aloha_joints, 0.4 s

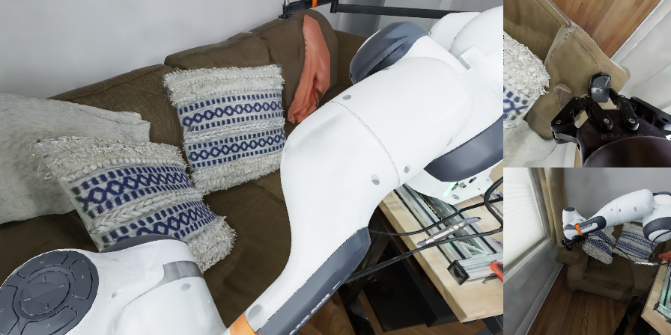R joints 39 75 -30 -49 22 132 36, 785 312 305, 27 -7 -96, 28 96 1, 48. Camera 557 460 844, -13 -74 -66, -98 17 0
[0.676, 1.315, -0.519, -0.860, 0.381, 2.308, 0.623, 0.54]

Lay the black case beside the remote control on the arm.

[0.650, 1.353, -0.501, -0.786, 0.366, 2.280, 0.613, 0.10]
